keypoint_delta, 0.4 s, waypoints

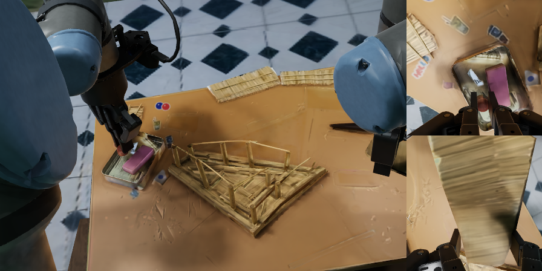R 176 589 475, -4 100 -8, -42 -9 -90, 55. L -223 669 611, 2 100 -6, 68 -5 -73, 14. Camera 714, -9 74 67, 99 13 0

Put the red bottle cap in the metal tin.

R500500500494498486506501513 L500504500497500503503499497
